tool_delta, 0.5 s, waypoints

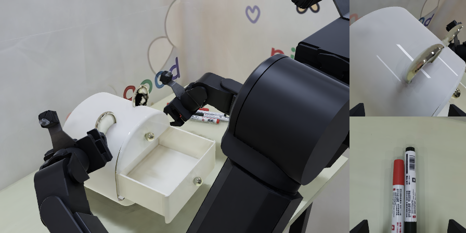R -11 727 1039, -55 77 32, 50 -1 87, 63. L -176 565 709, 10 31 95, 88 -47 6, 67. Camera 814, 0 57 82, 100 0 0

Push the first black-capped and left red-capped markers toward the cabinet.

R491495554501493501494 L512504507486489526495
